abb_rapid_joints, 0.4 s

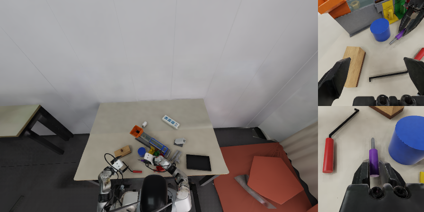R joints -47 -11 46 11 22 37 29, 273 119 25, 15 80 -58, 98 -20 -3, 14. L joints 21 51 43 -29 -18 28 -65, 232 250 132, 69 -44 -57, -69 -64 -34, 82. Camera -47 -39 1093, 65 4 -76, 3 -100 -3
T_ROB_R: MoveAbsJ [-46.6,-11.3,46.3,10.5,22.4,37.5,29.0], vmax, fine, tool0;
T_ROB_R: g_MoveTo 13.7;
T_ROB_L: MoveAbsJ [20.6,51.5,43.0,-28.7,-17.9,28.3,-64.8], vmax, fine, tool0;
T_ROB_L: g_MoveTo 81.8;

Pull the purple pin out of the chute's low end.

T_ROB_R: MoveAbsJ [-46.3,-9.9,47.7,14.3,20.7,32.8,29.5], vmax, fine, tool0;
T_ROB_R: g_MoveTo 0.0;
